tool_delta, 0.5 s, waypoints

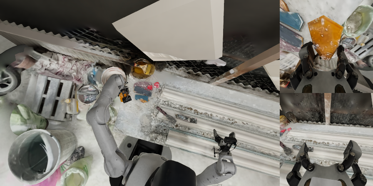R 581 1201 -80, 14 28 95, 99 0 -14, 120. L -144 1389 211, 9 97 -20, -92 1 -39, 73. Camera 1438, 0 99 15, 100 0 0

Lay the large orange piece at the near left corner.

L640541531501501496459
